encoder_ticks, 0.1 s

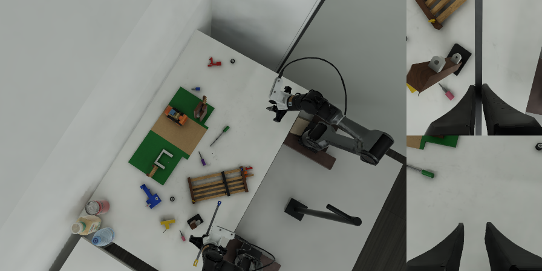R joints -10 56 -38 14 51 -25, 223 -298 160, 46 7 -88, 14 -99 0, 23. L joints 8 63 -37 -16 61 98, 190 278 115, 19 -17 -97, -98 -14 -17, 6. Camera 291 131 1440, 8 -14 -99, -86 -50 0
1937,2681,1613,2202,2623,1759,23,2144,2763,1625,1868,2738,3162,6

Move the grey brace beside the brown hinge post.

1937,2681,1613,2202,2623,1759,22,2210,2844,1681,1836,2707,3257,0
